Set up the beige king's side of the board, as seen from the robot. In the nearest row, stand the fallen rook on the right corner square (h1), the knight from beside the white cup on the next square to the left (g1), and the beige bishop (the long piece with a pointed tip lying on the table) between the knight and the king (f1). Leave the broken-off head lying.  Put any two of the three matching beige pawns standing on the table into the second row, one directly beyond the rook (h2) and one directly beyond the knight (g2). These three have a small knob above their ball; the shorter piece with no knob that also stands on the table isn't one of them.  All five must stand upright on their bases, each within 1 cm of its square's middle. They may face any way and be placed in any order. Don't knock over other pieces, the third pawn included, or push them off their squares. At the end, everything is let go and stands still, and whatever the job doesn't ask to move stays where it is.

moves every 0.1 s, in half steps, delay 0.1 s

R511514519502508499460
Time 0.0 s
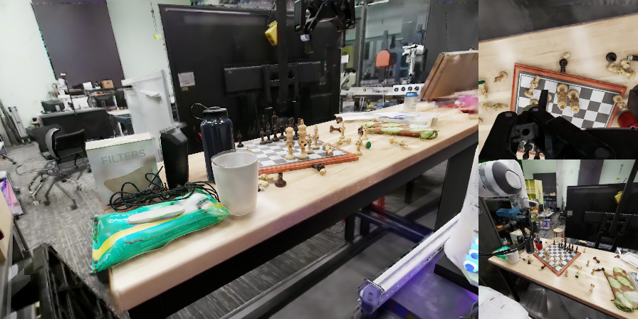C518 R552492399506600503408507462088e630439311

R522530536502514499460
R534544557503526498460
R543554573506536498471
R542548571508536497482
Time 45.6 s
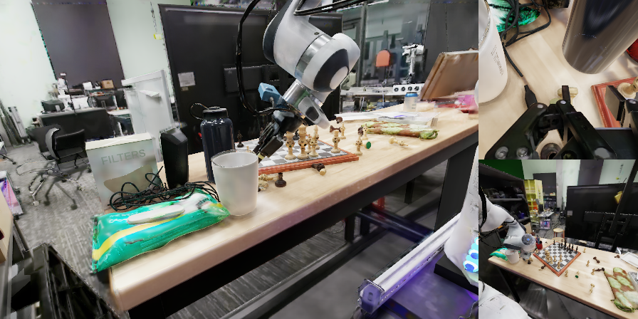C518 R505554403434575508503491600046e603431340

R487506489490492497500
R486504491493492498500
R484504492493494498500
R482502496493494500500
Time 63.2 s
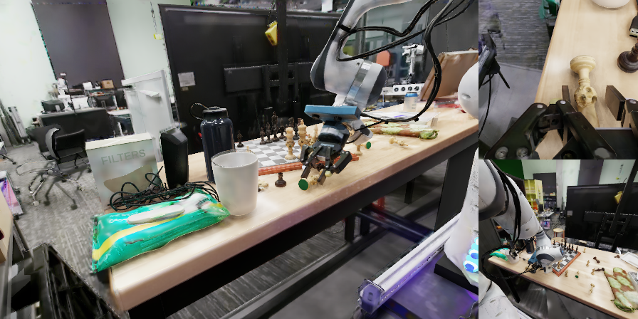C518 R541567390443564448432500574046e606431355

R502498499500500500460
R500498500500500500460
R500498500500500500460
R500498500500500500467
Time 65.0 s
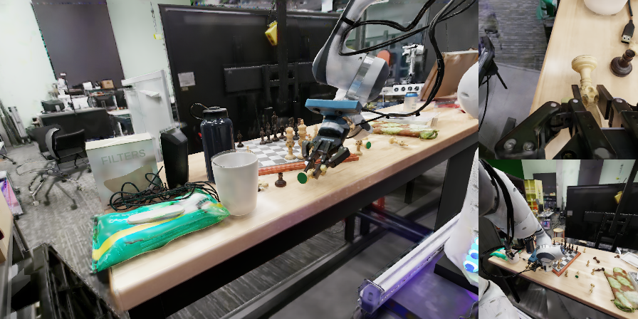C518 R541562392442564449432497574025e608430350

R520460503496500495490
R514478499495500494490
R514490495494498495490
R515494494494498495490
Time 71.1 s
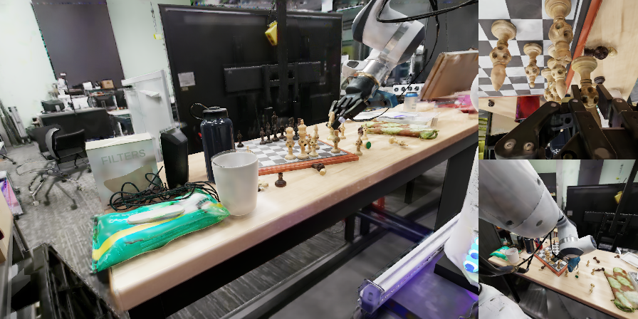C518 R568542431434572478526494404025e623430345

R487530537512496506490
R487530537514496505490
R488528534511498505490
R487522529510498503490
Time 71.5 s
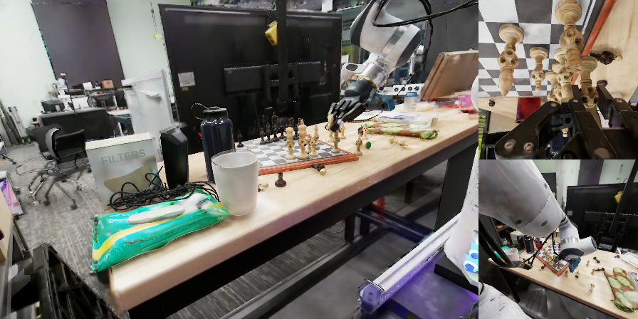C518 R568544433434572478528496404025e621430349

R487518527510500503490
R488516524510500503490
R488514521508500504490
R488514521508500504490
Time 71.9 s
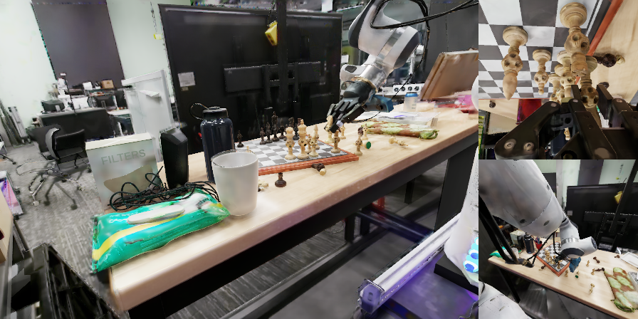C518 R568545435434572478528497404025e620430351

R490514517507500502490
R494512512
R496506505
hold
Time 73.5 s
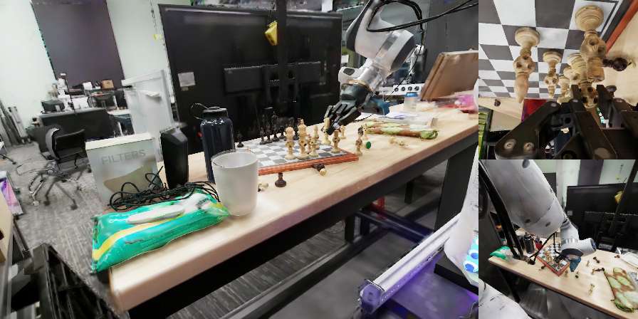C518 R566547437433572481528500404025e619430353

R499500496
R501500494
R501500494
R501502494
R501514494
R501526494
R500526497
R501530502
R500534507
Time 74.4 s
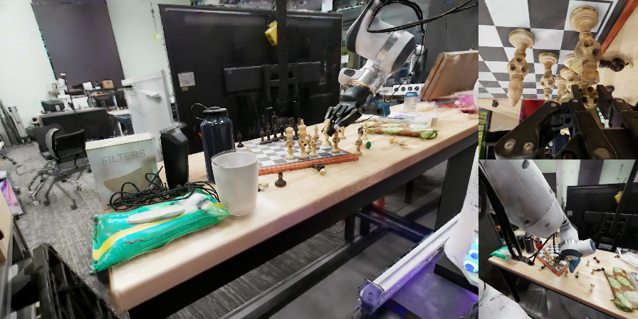C518 R566548436433571480528499404025e619430353

R501536509
R501536509
R503536510
R501534512
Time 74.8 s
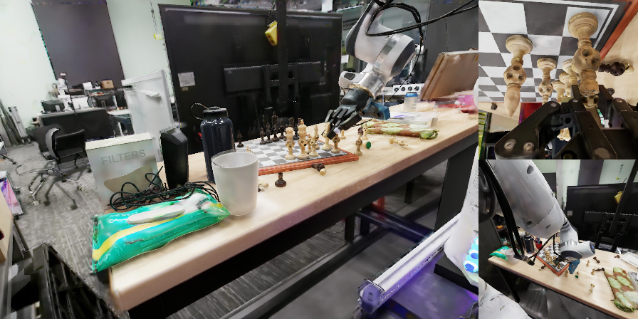C518 R566550435432571480528499404025e618431354

R501530512
R501528512
R500526510
R500522510
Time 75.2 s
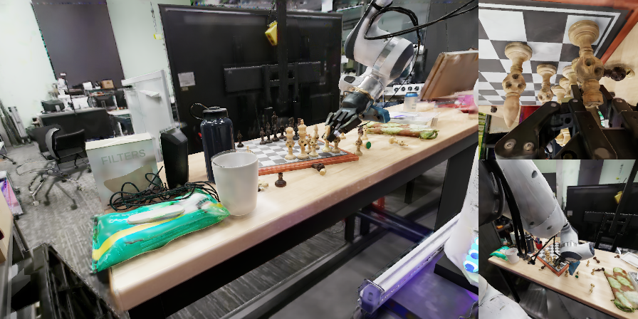C518 R566552435432571480528499404025e617431356

R500520510
R500518510
R500516510
R499514508
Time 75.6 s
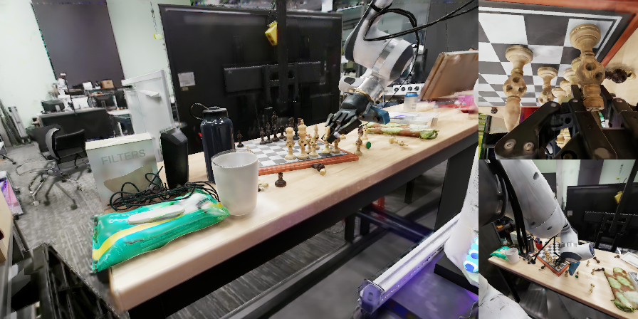C518 R566553436432571480528500404025e617431357

R499510506
R499504506
R501500504
R501496504
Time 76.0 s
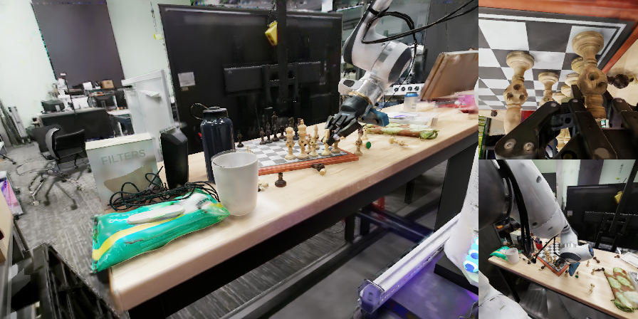C518 R566555436433572481528500404025e616431358

R501496504
R501498504
hold
hold
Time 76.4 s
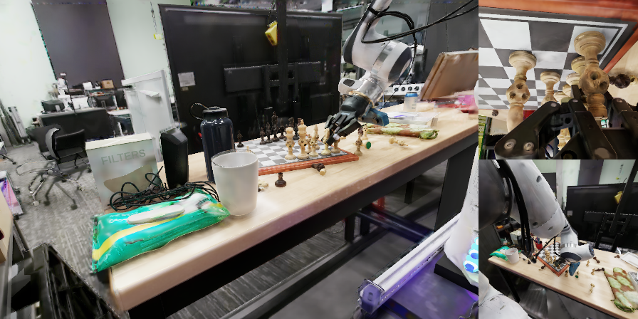C518 R566555437433572481528500404025e616431358

hold
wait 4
R499500498
R499500498498498501521
R499500498498498501521
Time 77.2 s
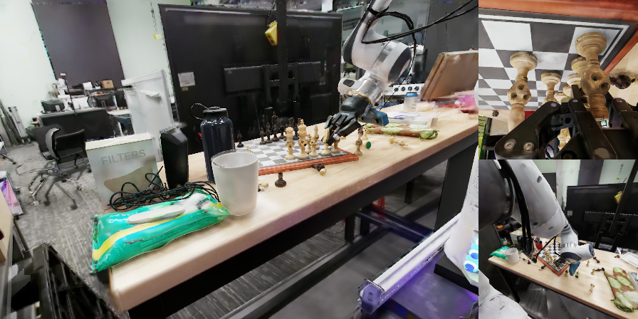C518 R566555437433572481528500404025e616431359

R499500498500498500521
R499500498500500500513
hold
hold
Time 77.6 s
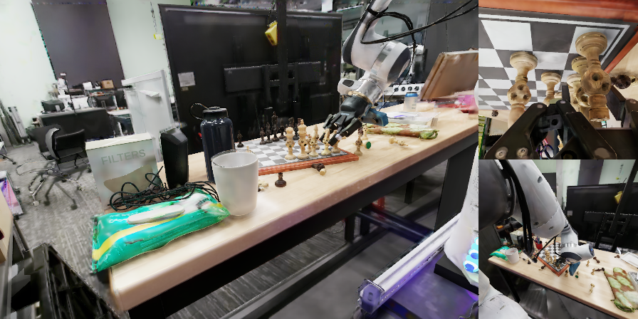C518 R566555437433572481528500404046e616431359

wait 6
R514484502
R529468506
R545448511500500497500
R559432514499500496500
R568422515497504490500
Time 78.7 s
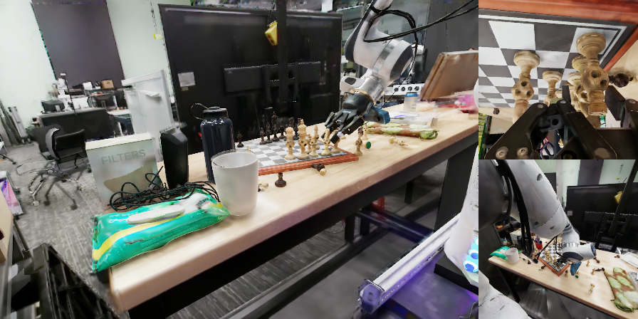C518 R569553438433572481528501404045e617431358

R569420514497506485500
R577416518497510475482
R585414522498512467482
R584424520499518458485
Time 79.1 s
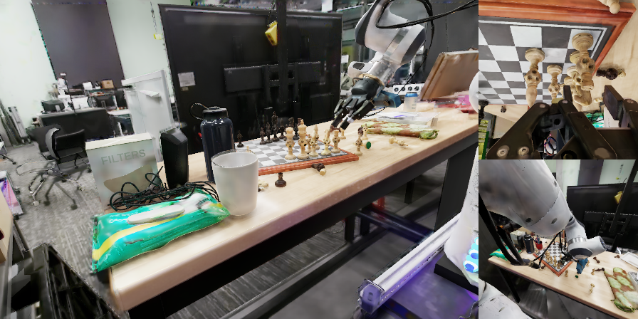C518 R579543442438576482526499404037e621430351

R578434515499522454500
R562454504501528450500
R552468499502532449500
R543484498505536449500
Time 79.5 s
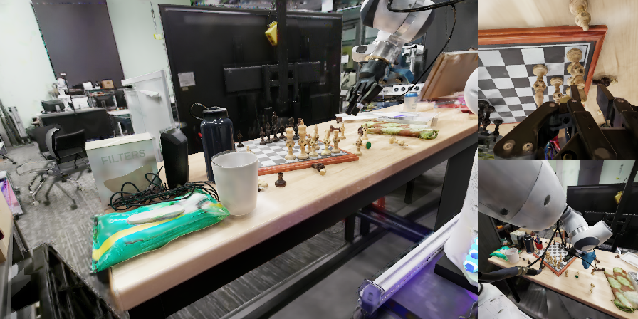C518 R589534444453587486516493402027e624430343

R538496494509536451500
R536510491509538451500
R532520489509538451500
R527532490507534452500
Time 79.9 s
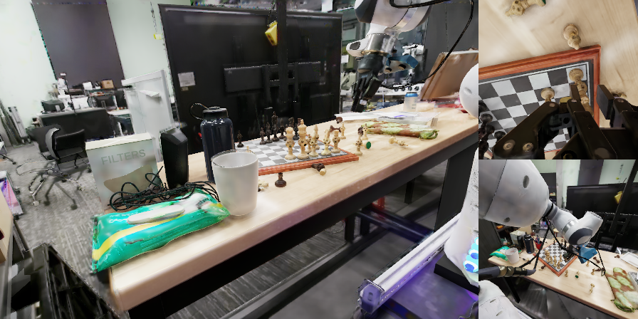C518 R594533444473596493499492400027e623431336

R521538492508530457500
R518536497507524465500
R517532500507518475500
R517528503507514482500
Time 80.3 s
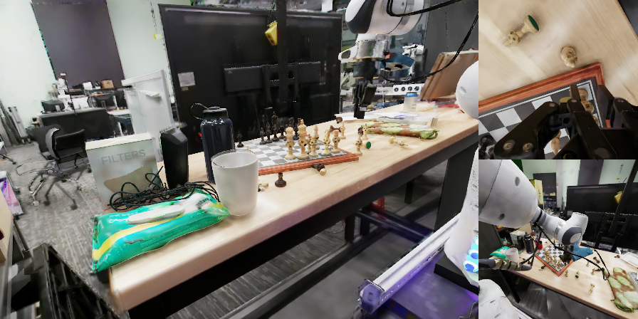C518 R595538442490599496486494401027e620430334

R518526507508510487500
R516524508508508487500
R513524508508508487500
R511524509506508488500
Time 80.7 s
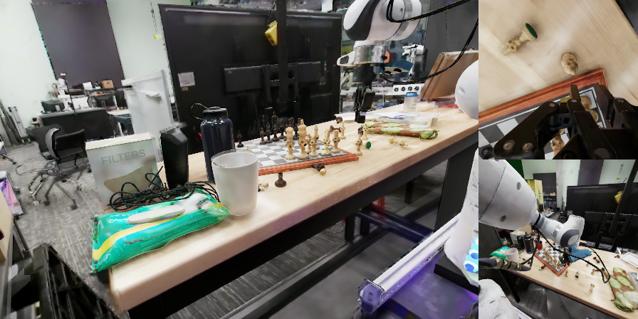C518 R596542442494600497482496402027e619430335

R510522507506508488500
R511516509507506490500
R511510509506504491500
R511504509507504492500
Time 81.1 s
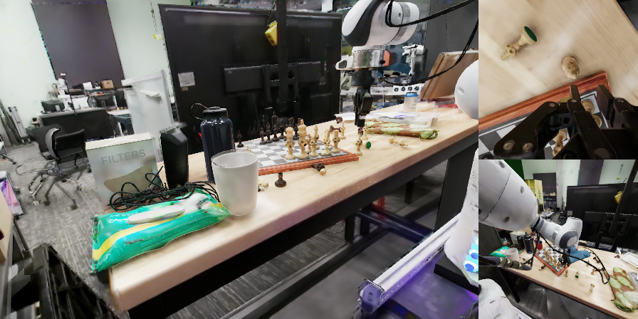C518 R596544442496600497480496402027e618430336

R511502509507504492500
R511502509507504492500
R510502507505504494500
R508502504504502495500
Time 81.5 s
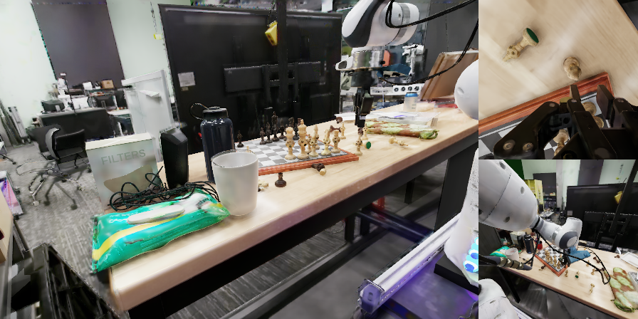C518 R596545442498600498480498402027e618430336

R505502504
hold
hold
hold
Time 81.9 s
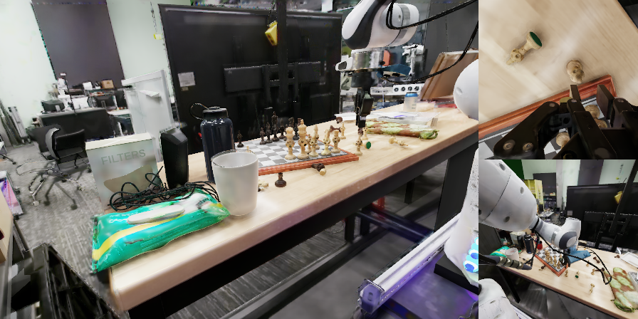C518 R597545443500600500479500402027e617430336

hold
R500516500
R500532503
R500546503
R501552502
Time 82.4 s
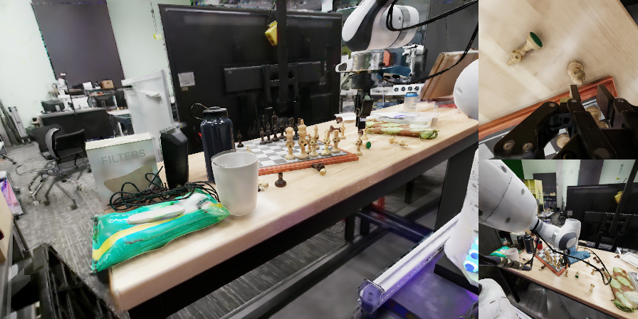C518 R597547443500600500479500402027e617430337

R501546502
R500538503
R500524503
R500514503
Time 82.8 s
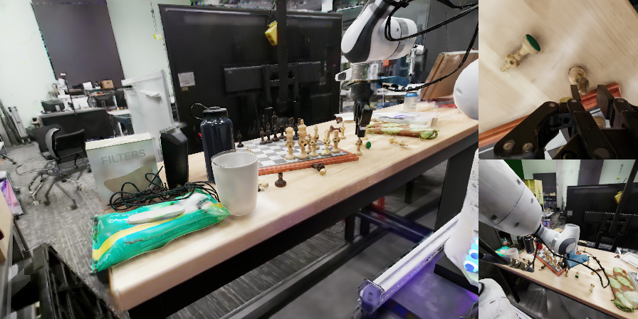C518 R597553443500600500479500402027e616430341

R500508503
R498504501
hold
hold
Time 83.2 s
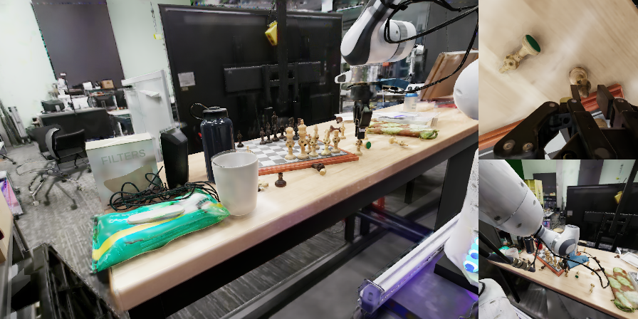C518 R597555443500600500479500402027e616430342

hold
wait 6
R498500501501500502472
R498500501501500502472
R497500500500500500475
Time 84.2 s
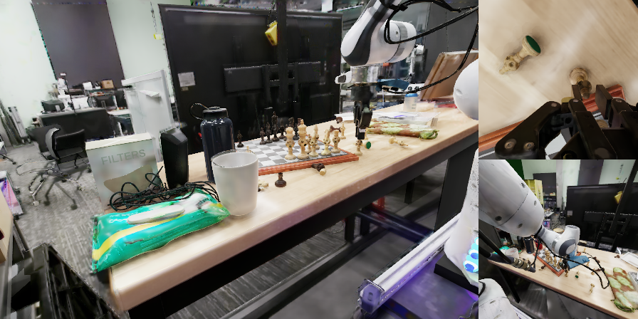C518 R598555443500600500479500402019e616430342

R496500498500500500486
R496500498500500500492
R496500498500500500493
R497500500500500500493
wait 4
R499492498
R499484498
R499468498
R499452498
R500432497
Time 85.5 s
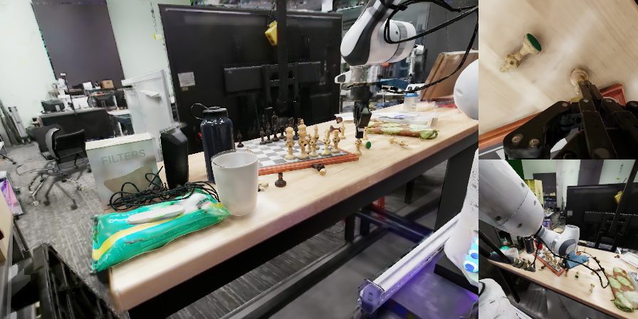C518 R597554444500600500479500402007e616430341

R500420497
R502432496
R502452496
R502472493
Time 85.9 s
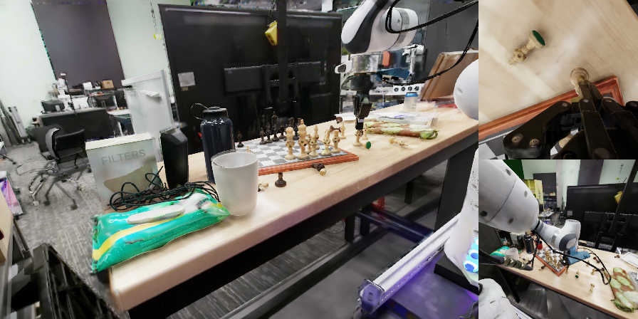C518 R597546444499600501479501402007e617430337

R502484493
R502486493
R504486495
R502486496
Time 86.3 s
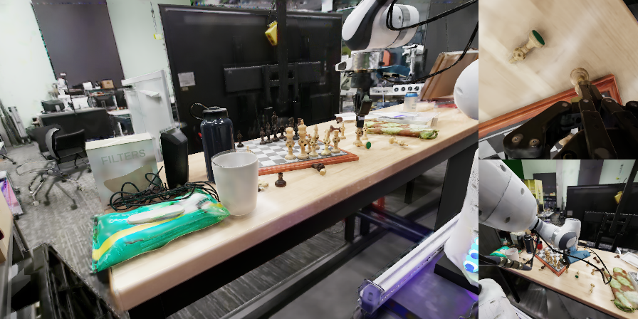C518 R597545444499600501479501402007e618430336

R503488498
R503492500
R503498500
R504500499
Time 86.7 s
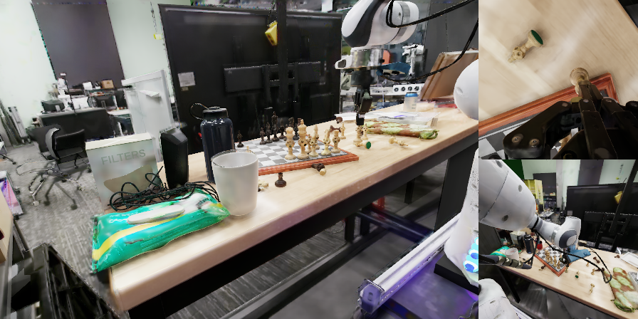C518 R597543443500600500479500402007e618430335

R504502499
R506502501
R506502501
R503502500
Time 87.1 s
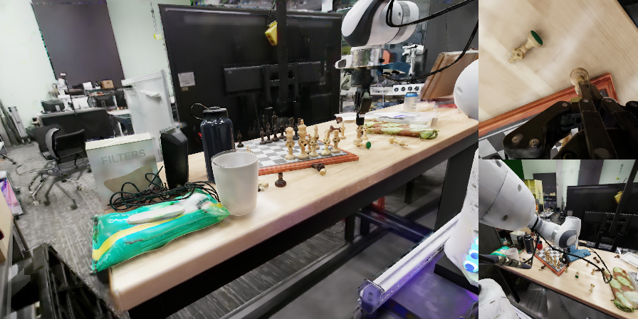C518 R597543443500600500479500402007e618430335

hold
hold
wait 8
R490488517498508501493
R478472534500514503493
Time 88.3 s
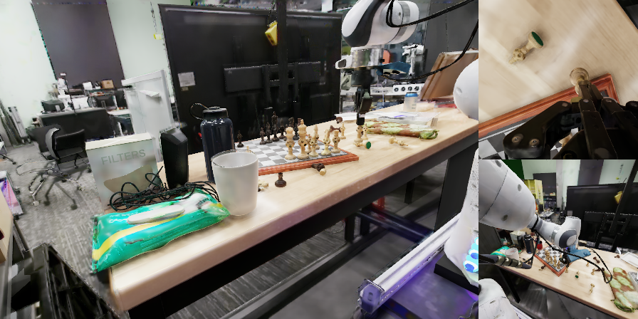C518 R597543443500600500478500402007e617430335

R447448553500528503493
R420430566500540503493
R403446551500540503493
R402470532498536504493
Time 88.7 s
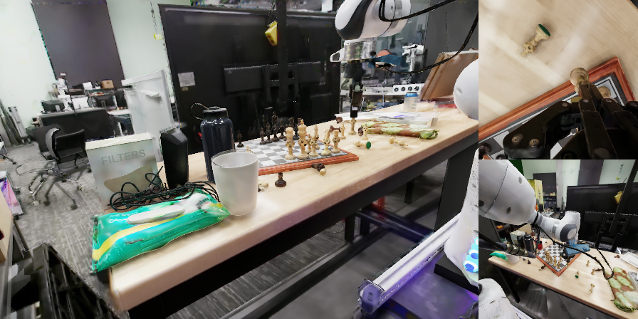C518 R592536449501600502465503406007e616430337

R412494512495530504493
R425504503494524505493
R445504503495516506493
R457508499495510506493
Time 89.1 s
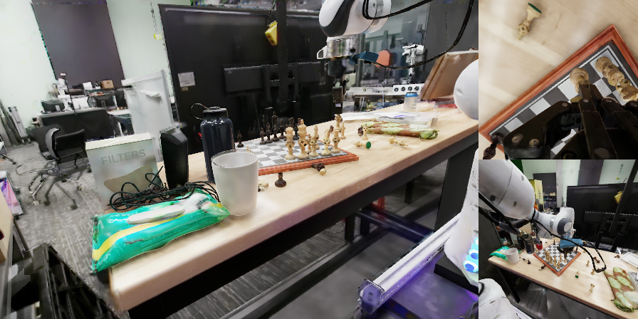C518 R581534451503600503452504412007e613430340

R466512498495508506493
R468514496496506508493
R466516495496504508493
R468516494498504507493
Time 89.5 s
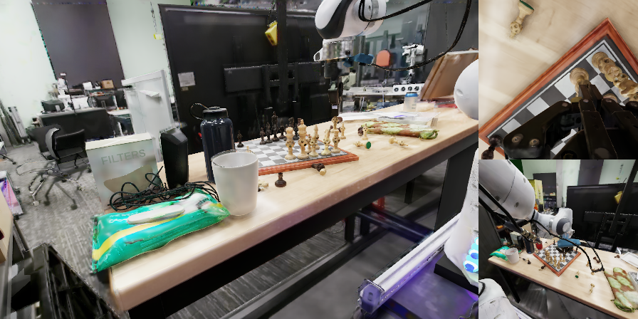C518 R579536450504600502449503414007e613430341

R468518494498504507493
R468520494499502508493
R472518496500502507493
R476514498500502507493
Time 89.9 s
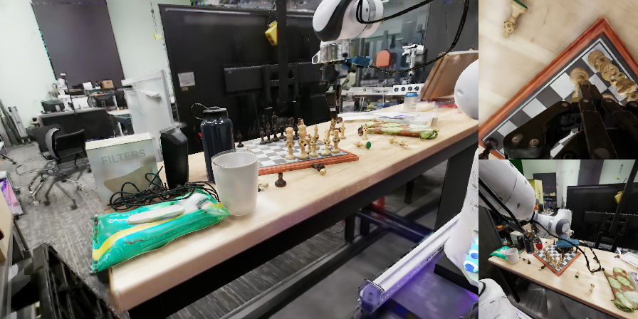C518 R577537449504600501448503415007e612430342

R477510499500502507493
R478506501500502507493
R480506503501502509493
R480506503501500509493
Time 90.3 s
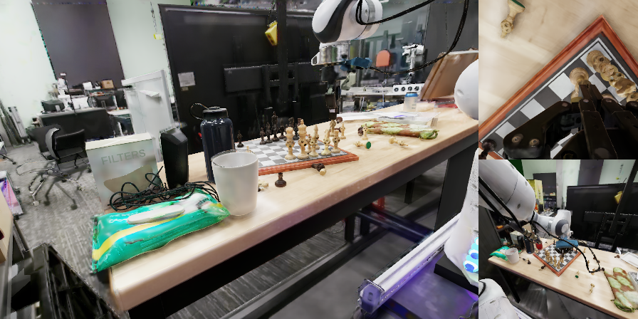C518 R577538449504600500448502415007e612430342

R483506500500500507493
R490504500
R496502501
hold
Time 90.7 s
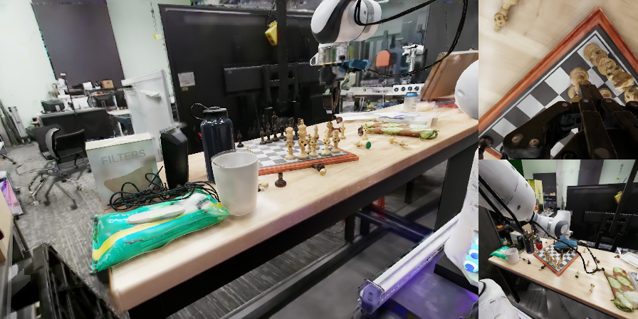C518 R574539449501600501447501415007e612430343

hold
hold
hold
hold
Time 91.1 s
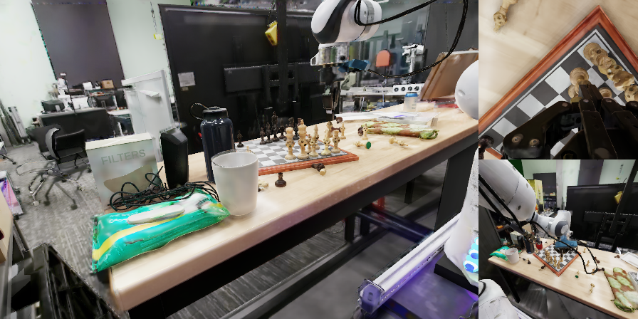C518 R574539449500600501447501415007e612430343

hold
hold
hold
R502508499
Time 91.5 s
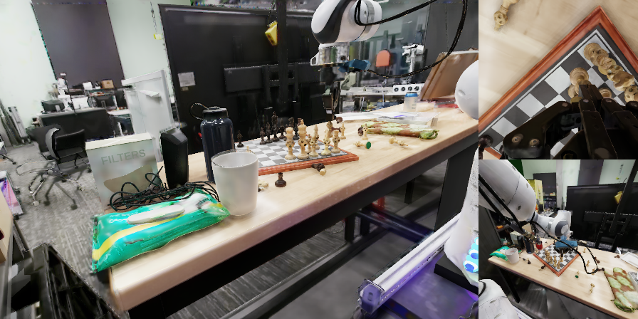C518 R574539449500600501447501415007e612430343

R502516499
R502532499
R500540500
R500538500
R500534500
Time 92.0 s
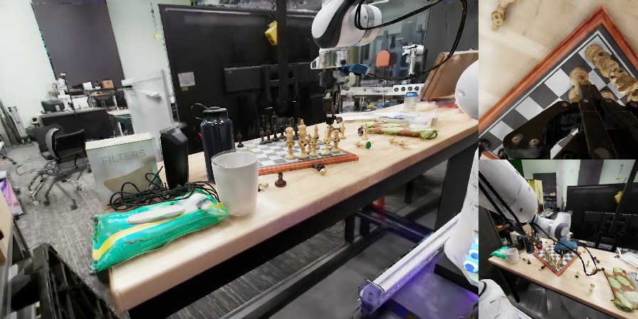C518 R575543449500600501447501415007e612430344

R500528500
R500524500
R500518500
R500518500
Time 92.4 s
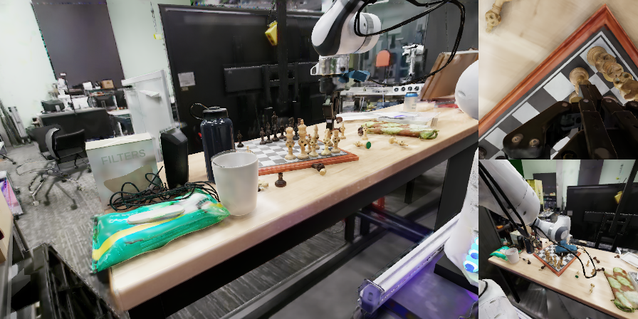C518 R575547449500600501447501415007e611430347

R498518501
R498518501
R500516500
R500510500
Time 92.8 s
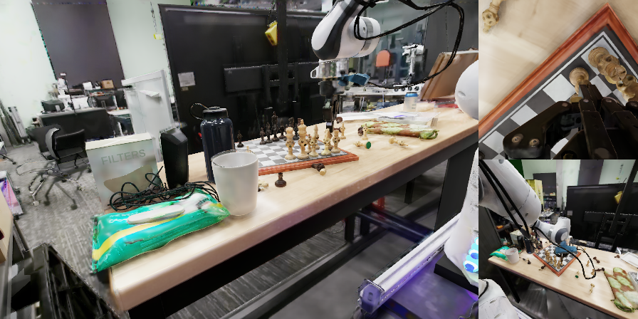C518 R575549449500600501447501415007e611430348

R499506498
hold
hold
R500502500500500500521
